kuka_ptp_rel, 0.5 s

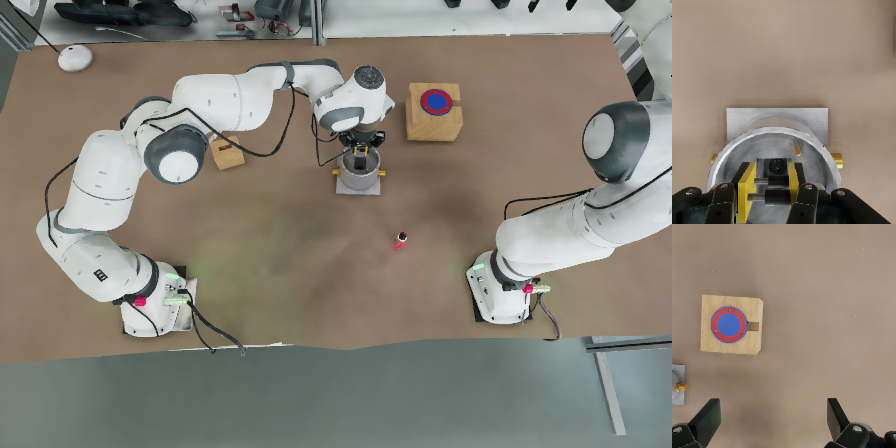R joints -1 -5 -3 -92 0 89 -5, 529 -558 509, 5 -1 -100, 3 -100 2, 87. L joints -44 47 -24 -75 25 121 -68, 390 -122 133, 8 -3 -100, -7 -100 2, 40. Camera -260 -12 1160, 36 -2 -93, -4 -100 1

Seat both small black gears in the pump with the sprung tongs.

R: GRIP(87.2)
L: PTP_REL {A1 -0.19, A2 -0.10, A3 0.33, A4 -0.07, A5 -0.30, A6 0.11, A7 0.15}
L: GRIP(39.7)
